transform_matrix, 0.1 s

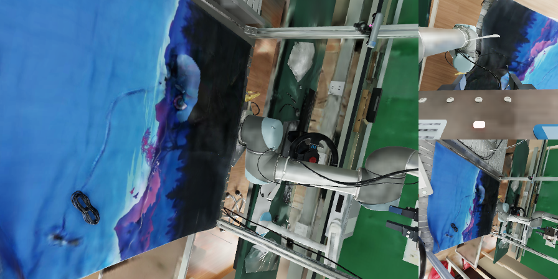R 149 -89 569, 1 -1 -100, 35 -94 1, 66. Camera -45 -990 577, 10 81 -58, -18 59 79
matrix: 0.936 0.353 0.008 0.149 0.353 -0.936 -0.005 -0.089 0.006 0.008 -1.000 0.569; gripper: 0.066

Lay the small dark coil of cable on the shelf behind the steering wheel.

matrix: 0.919 0.394 0.008 0.175 0.394 -0.919 -0.005 -0.200 0.006 0.008 -1.000 0.542
